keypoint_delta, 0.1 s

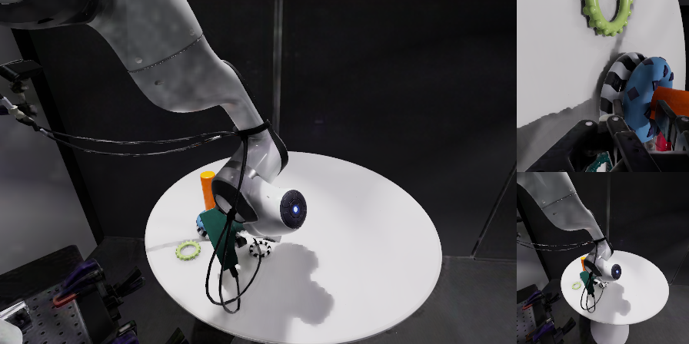R -115 491 589, -52 61 60, -39 -79 47, 36. Camera 541, -1 48 88, 100 1 0

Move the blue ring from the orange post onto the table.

R504504503491481511509518489
